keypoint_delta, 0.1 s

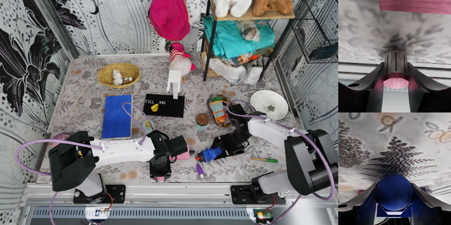R 170 831 279, -31 94 -12, 32 -2 -95, 42. L -61 830 180, -2 100 -1, 100 2 7, 28. Camera 852, -3 86 50, 100 3 0

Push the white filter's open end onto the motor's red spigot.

R510430499510499470481501549 L495445504520491513576501518
